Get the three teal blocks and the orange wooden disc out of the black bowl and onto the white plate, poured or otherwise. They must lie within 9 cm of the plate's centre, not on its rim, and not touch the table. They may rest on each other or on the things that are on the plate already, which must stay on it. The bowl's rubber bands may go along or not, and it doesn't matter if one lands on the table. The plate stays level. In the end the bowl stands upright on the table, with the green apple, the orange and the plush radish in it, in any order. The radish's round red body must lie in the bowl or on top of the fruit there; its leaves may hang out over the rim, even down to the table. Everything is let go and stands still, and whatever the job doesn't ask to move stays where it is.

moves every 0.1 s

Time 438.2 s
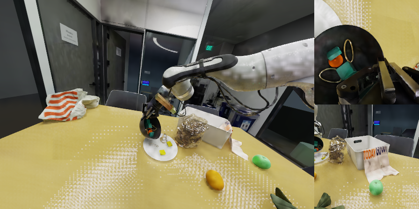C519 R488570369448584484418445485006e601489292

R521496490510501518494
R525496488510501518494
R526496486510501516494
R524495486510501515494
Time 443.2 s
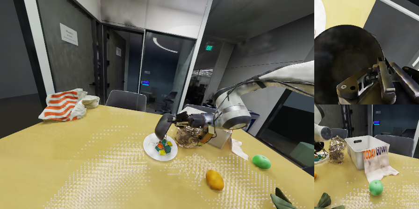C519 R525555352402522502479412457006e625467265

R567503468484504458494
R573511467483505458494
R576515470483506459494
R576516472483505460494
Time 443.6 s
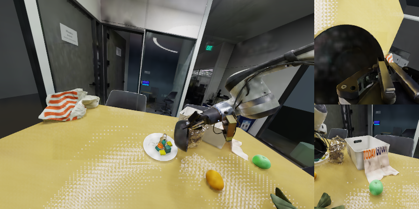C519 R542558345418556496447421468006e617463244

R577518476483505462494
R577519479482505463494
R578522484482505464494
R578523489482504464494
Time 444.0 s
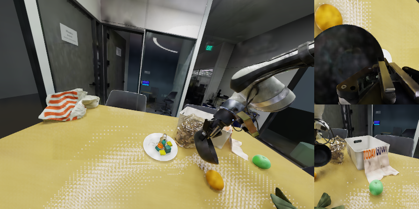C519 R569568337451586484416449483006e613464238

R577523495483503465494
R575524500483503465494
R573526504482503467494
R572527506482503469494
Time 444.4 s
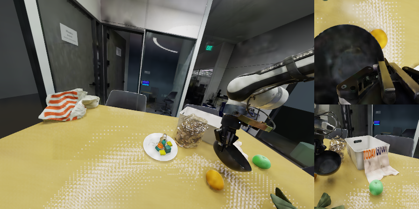C519 R596576334488595470402485490006e616464245

R570529508482503471494
R568531508483503472494
R550540508486503479494
R533549508489504485494
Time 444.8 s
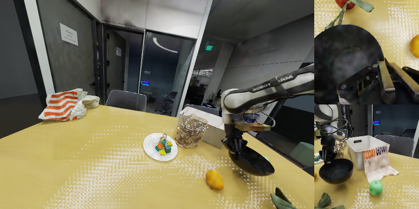C519 R618586333517588456401514490006e628466261

R513550507493504493494
R501549506495503498494
R493534507498502500494
R490520508
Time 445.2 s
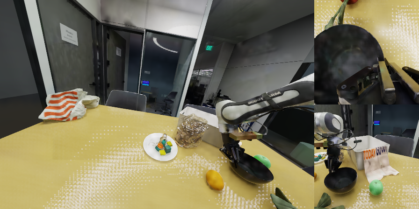C519 R623598333520585451402518491006e637470273

R490508508
R492502508
R493501507
R494501506
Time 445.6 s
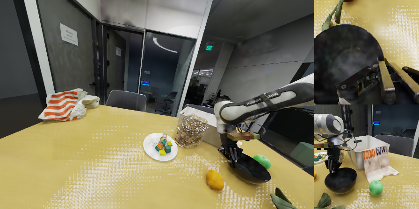C519 R621600334520585451402518491006e638471275

R495502504501501500520
R497502503500501501520
R498503501500501501519
R499503500500501501509
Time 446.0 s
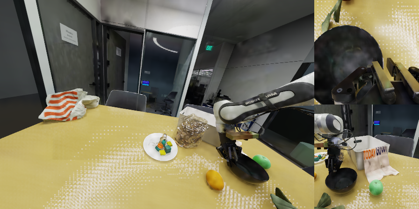C519 R621600335520585452402518492027e638472276

R499503499
R498502499
hold
hold
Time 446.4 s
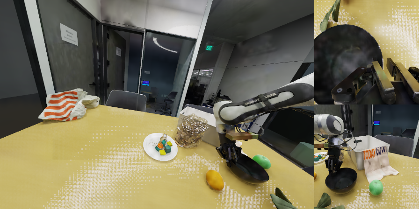C519 R620601335519585451402517492027e638472276

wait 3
R498485502
R497470505
R505449510502502500505
R515432513503503500505
R544444514509507501518
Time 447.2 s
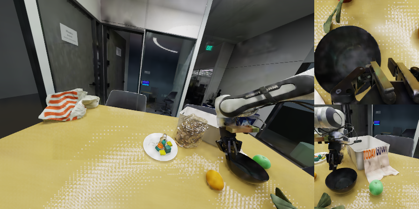C519 R620591340516587454401516497033e636470272

R570462513514511501514
R590483510518514502526
R598499508520515502516
R597507505520516502528
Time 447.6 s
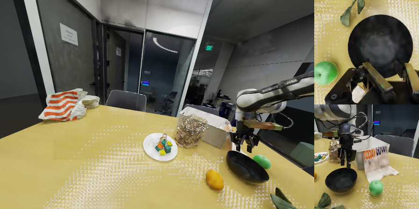C519 R645585347508594468402513515059e634466262

R594509505520516502519
R586508505520515502523
R580507506519514502513
R567505504516511502514
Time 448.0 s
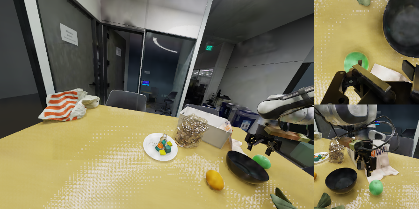C519 R672587351501599487407506535085e637465259

R557504503514509501505
R541504502510506501500
R530505501508504501500
R516505499505501501500
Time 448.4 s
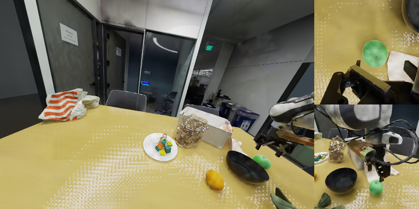C519 R685588353501600499410501544089e639465259

R507505498
R502504496
R500503496
R500503495
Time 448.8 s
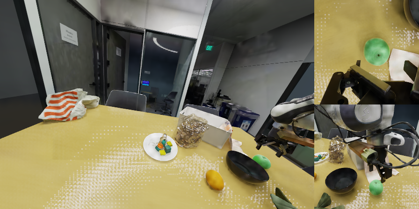C519 R686588354500600500410500545089e640465259

R501503495
R501503495
R501501496
R500500498
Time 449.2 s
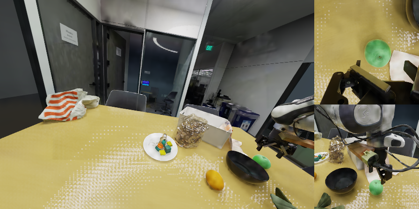C519 R687589352500600500410500543089e640465259

hold
hold
hold
hold
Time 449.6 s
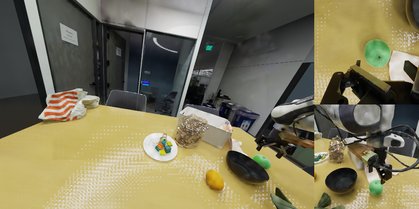C519 R686589353500600500410500543089e640465259

R501498499
R501498499
hold
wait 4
R499512499
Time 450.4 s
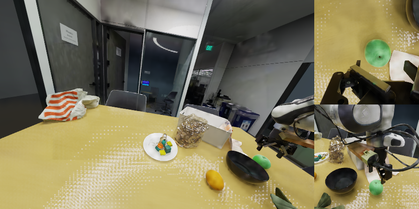C519 R686589352500600500410500543089e640465259

R499523500
R500538501
R501550503
R502553505
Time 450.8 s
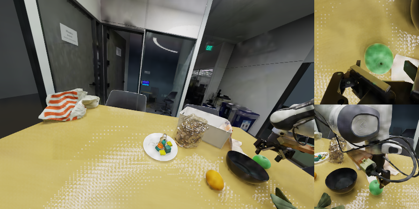C519 R686596351500600501409500542089e642466260

R502552506
R503538507
R503524507
R502513507
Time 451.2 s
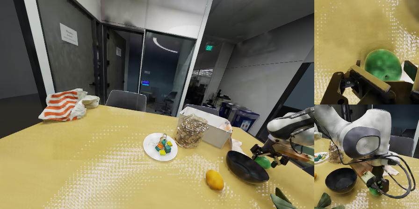C519 R686606351499600501409499542089e648469265

R502506507
R503504507499501499460
R502504507499501499460
R502504507499501499460
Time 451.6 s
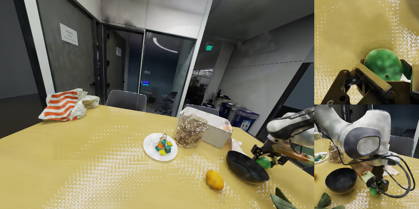C519 R686607351500600501410499543075e649469265

R502505506499500500460
R501506504499500501460
R500506501499500501460
R499506499499500501460
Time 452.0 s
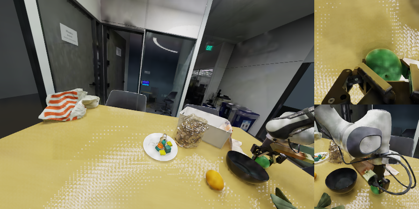C519 R687606353501600501410500543068e649469266

R498505497
R498505497
R498505497
R498505497
R498492497
R498479497
R495458496499503501490
R492437495499506501490
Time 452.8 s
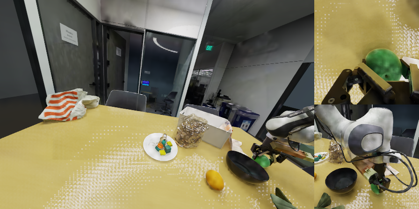C519 R687605354500600500410500544068e649469266

R472429486500511500490
R452428477500513499490
R431447467500515499490
R418467458500517498490
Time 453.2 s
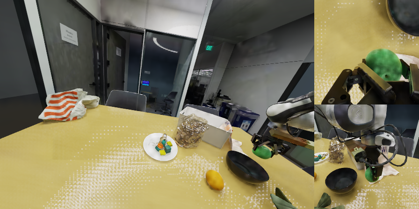C519 R675588353498600500417499556068e636465257

R415483452500517498490
R417492448500518498490
R427494450501517497490
R435494453501516497490
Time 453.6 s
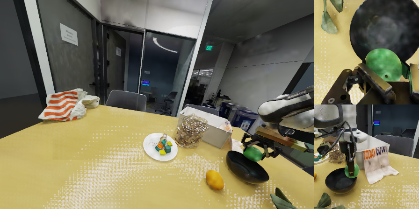C519 R650587344497600499427499568068e622463245

R448494459501514497490
R457494463501513497490
R469495469501510497490
R478495474501508498490
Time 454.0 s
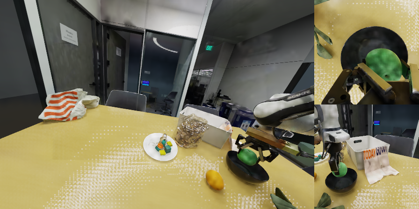C519 R636587337499600499435500576068e614464236

R488495480501506498490
R496496484501504499490
R500496486501503499490
R501497487
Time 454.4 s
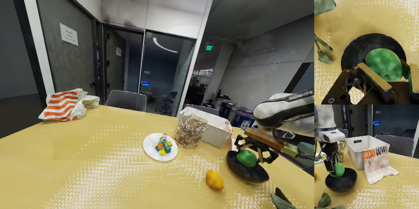C519 R633586336499600499437500577068e612464233

R501497488
R501496489
R501495490
R502495493
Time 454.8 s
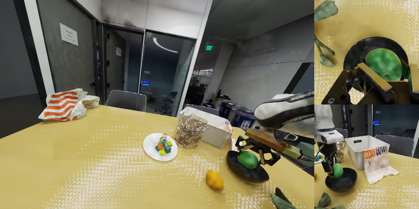C519 R633587333499600499438500579068e611465231

R503495497
R503497499
R503499501
R502500502
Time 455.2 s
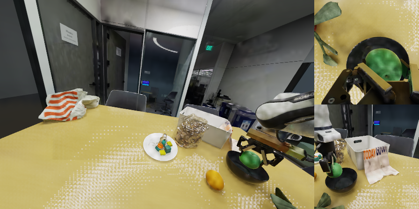C519 R633585332501600500438500579068e608466228

R501501502
R500501502
R499501503
R498501503
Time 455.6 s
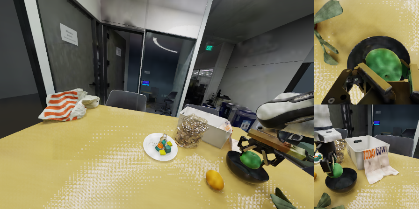C519 R634585332501600500438500579068e608466228

R498501503
R498501503
R498501503
R498500503
R499500503
R499500502
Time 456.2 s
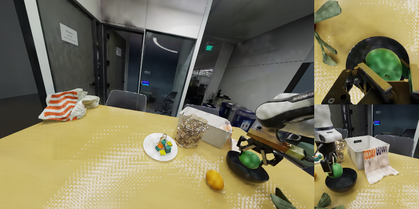C519 R634586333500600500438500578068e609466229

hold
hold
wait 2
R501512500
R502524500
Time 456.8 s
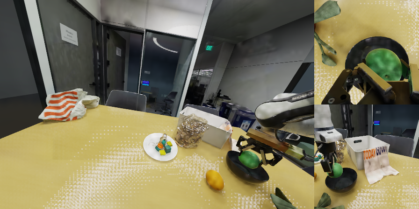C519 R633586333499600500438500578068e609465230

R503540500
R504553500
R504554500
R504551500
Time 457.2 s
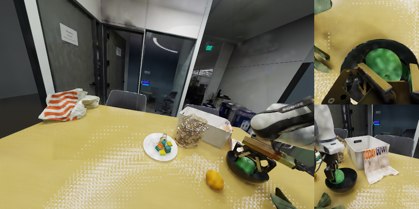C519 R634598333499600500437499578068e614464238

R503535500
R502521500
R502510500
R503504501501500497490
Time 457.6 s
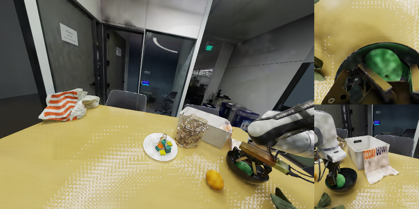C519 R633605333497600499438499578068e619463246

R503502501502500497514
R503502500501500498513
R502502498501501499513
R502502497500501499506
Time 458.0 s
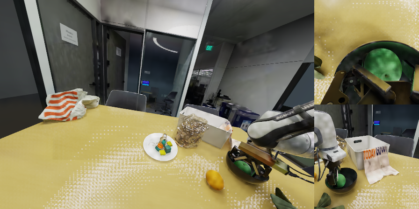C519 R634605334499600500438499578082e619463246

R502502497
R501501498
hold
hold
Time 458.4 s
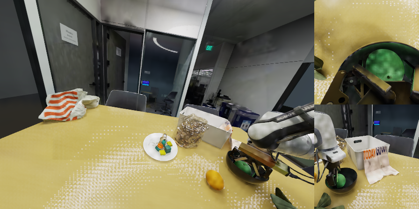C519 R634606333500600500438500578081e618463245

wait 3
R500485500
R500470500
R496447499500498500500
R491427497500495501500
R463435489501488501500
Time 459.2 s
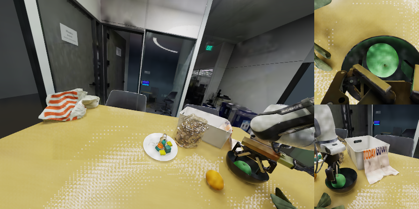C519 R635595334501600499437501578081e614464237

R438451480501482501500
R418475471501478502505
R410492465500476502505
R415502464499477502506
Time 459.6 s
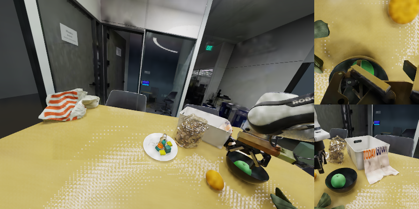C519 R616587330502600501425501566087e609466223

R422505465499478502500
R434505471499481502500
R442503476499484503500
R455501482499488503500
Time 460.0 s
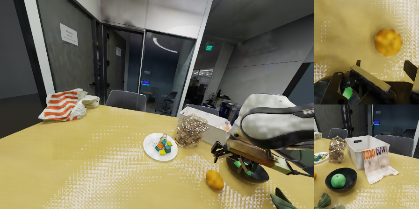C519 R594590321503600500413502549089e610468217

R464500487500491503500
R476499492500495503500
R483497496500497503500
R487497498500498504500
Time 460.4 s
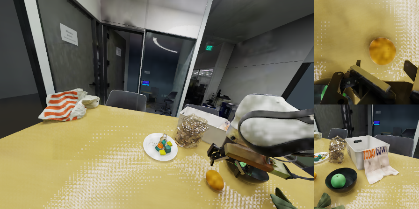C519 R589591319503600500410503544089e610468216

R488496499500499504500
R489496499500499504500
R489496499500499504500
R490496499500499503500
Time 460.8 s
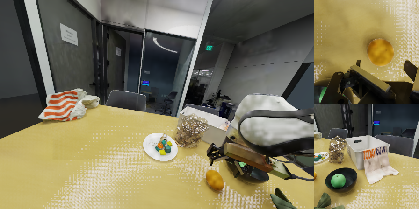C519 R587590318502600500410501544089e610468216

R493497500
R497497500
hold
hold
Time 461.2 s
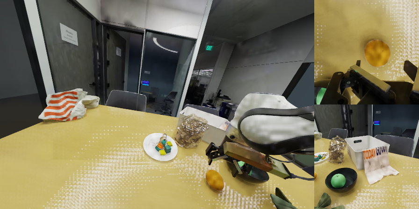C519 R586590318500600501410500543089e611468215

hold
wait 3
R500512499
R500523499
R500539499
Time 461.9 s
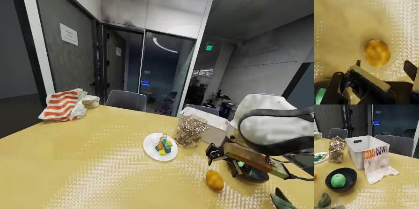C519 R586591318500600501410500543089e611467217

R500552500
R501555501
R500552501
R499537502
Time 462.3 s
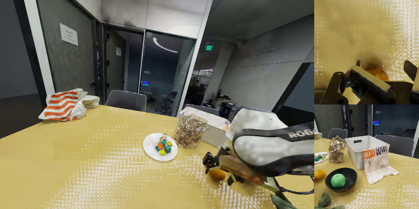C519 R586603318500600501409500542089e611465227

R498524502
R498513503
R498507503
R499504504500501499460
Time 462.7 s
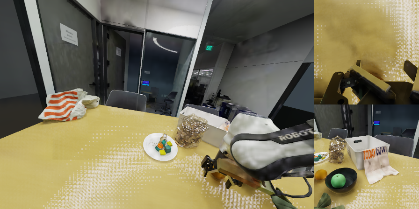C519 R586608318499600500409499543087e612464234

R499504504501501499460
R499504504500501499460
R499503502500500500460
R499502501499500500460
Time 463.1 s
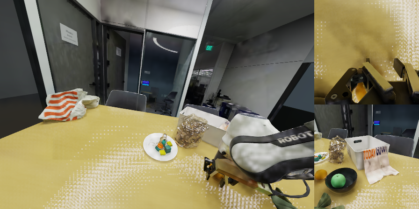C519 R586609318500600500410500543049e612464235

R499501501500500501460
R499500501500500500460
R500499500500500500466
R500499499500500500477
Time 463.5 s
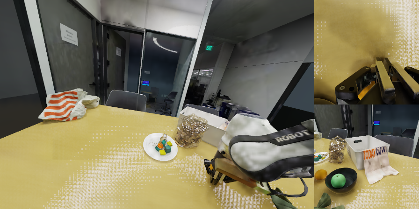C519 R586609319500600500410500543014e612464237

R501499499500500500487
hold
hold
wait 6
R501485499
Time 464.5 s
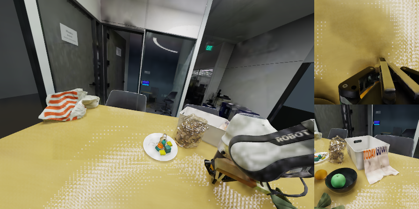C519 R586609319500600500410500543000e612464236

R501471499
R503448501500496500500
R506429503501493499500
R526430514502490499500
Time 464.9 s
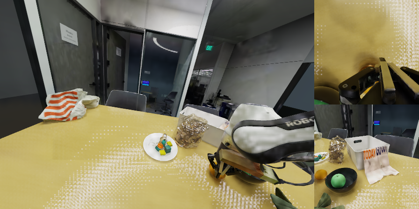C519 R587600319499600498409500542000e612465227

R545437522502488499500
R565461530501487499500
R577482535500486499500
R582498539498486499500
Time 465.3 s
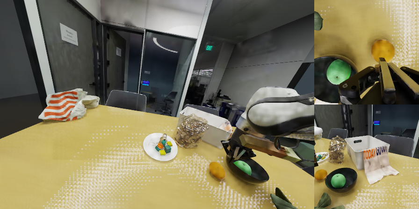C519 R602583327500600503405499532000e612467218

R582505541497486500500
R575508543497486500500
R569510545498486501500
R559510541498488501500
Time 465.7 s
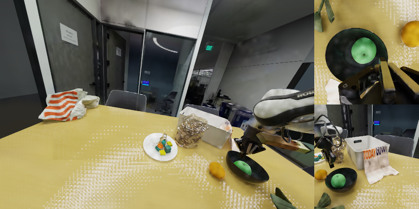C519 R628583338500600501402500519000e617464230

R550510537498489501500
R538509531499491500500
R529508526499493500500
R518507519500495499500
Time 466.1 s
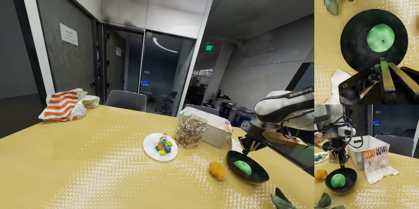C519 R639584344499600500401499512000e622463240

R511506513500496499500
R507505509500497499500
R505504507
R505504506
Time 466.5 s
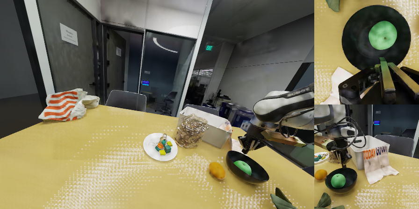C519 R640584346499600500401499511000e623463242

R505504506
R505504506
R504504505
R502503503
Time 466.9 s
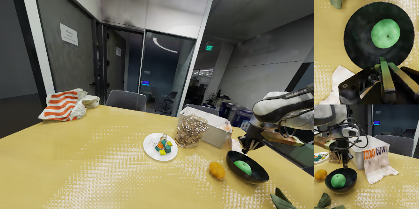C519 R641585347500600500400500510000e624463243

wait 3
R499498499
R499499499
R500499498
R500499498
